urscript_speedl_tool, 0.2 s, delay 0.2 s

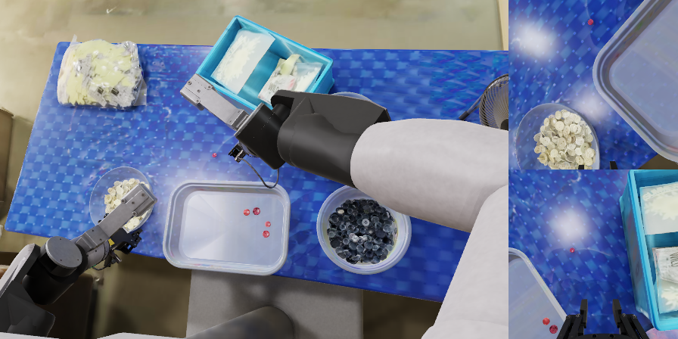R -181 731 254, -33 90 28, 67 2 74, 31. L -445 778 96, -7 94 34, 63 31 -71, 32. Camera 869, -21 94 25, 98 22 0

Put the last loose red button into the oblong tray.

speedl(in_tool([0.028, 0.049, -0.011, 0.05, 0.07, -0.09]), a=5) # right
rq_move(141) # right
speedl(in_tool([0.000, 0.000, 0.000, 0.00, 0.00, 0.00]), a=5) # left
rq_move(139) # left
